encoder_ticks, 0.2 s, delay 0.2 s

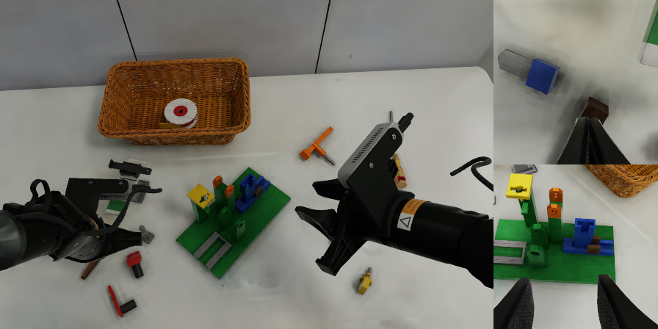R joints 38 56 -29 36 16 -46, 220 -94 212, 55 60 -59, 76 -65 5, 37. L joints -21 93 -31 30 26 -49, 250 251 37, 23 13 -96, 1 -99 -13, 0. Camera -1 15 684, 52 -4 -85, -9 -100 0
2475,2684,1722,2458,2233,1526,37,1813,3108,1692,2393,2343,1488,0

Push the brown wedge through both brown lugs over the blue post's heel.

2475,2684,1722,2458,2233,1526,36,1814,3127,1697,2422,2320,1452,0
